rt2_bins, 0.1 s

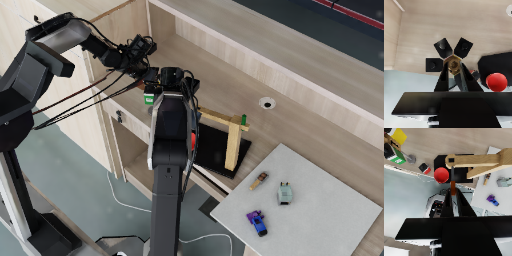R 413 -50 248, 56 14 -82, 25 -97 0, 9. L 532 223 179, 65 6 -76, 10 -100 0, 22. Camera -151 -547 1073, 50 43 -75, 65 -76 0

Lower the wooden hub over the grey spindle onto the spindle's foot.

0 128 128 128 128 128 128 255 128 129 122 128 129 128 255
